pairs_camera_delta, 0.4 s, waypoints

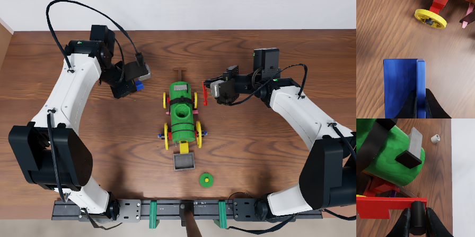R 104 -116 689, -82 -12 55, -15 -90 -41, 11. L -152 -101 700, 30 19 93, 40 86 -31, 6. Camera 794, 0 -34 -94

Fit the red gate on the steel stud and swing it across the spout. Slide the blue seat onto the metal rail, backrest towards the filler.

R: position x=-14 y=+6 z=-28 rotation rx=+2.7 ry=-5.0 rz=-2.6 grip=-11 | L: position x=+55 y=+0 z=-20 rotation rx=+0.8 ry=+6.9 rz=+12.5 grip=-6
